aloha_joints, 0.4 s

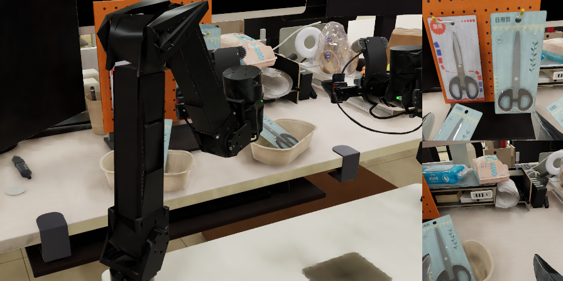R joints 19 21 8 6 18 7, 265 -269 170, 99 3 -13, 1 -99 -10, 89. L joints -63 95 34 70 -60 8, 300 42 195, 100 -6 4, -6 -100 -1, 89. Camera -582 487 517, 81 -42 -40, -46 -89 0
[-1.095, 1.661, 0.587, 1.224, -1.053, 0.141, 0.99, 0.331, 0.360, 0.144, 0.098, 0.308, 0.128, 0.99]

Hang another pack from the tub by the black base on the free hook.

done
